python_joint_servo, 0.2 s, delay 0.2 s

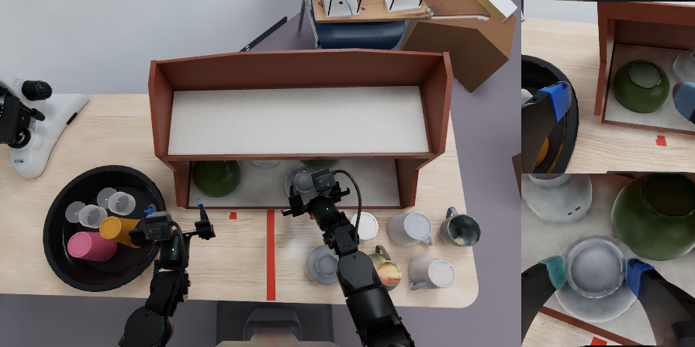R joints 6 10 -19 72 5 7 -8, 352 -74 76, 75 24 -61, 31 -95 0, 56. L joints 20 -32 13 111 -25 26 6, 277 223 184, 90 13 -41, 15 -99 0, 92. Camera 150 -3 850, 28 5 -96, 0 -100 -6
right.servo_j([0.097, 0.181, -0.330, 1.248, 0.089, 0.116, -0.139])
right.gripper.move(0.056)
left.servo_j([0.341, -0.553, 0.222, 1.938, -0.444, 0.452, 0.106])
left.gripper.move(0.092)

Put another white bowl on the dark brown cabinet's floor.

right.servo_j([0.126, 0.186, -0.379, 1.211, 0.118, 0.086, -0.108])
right.gripper.move(0.087)
